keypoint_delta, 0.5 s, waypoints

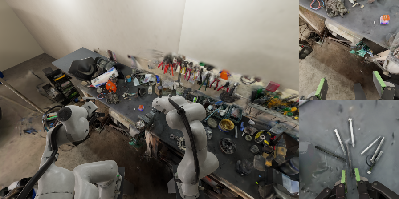R 88 1123 740, -27 94 20, 61 1 79, 19. L -406 753 465, -2 86 50, 100 1 3, 88. Camera 1152, -2 78 63, 100 2 0

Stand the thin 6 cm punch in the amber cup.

R496518503503500505497499498
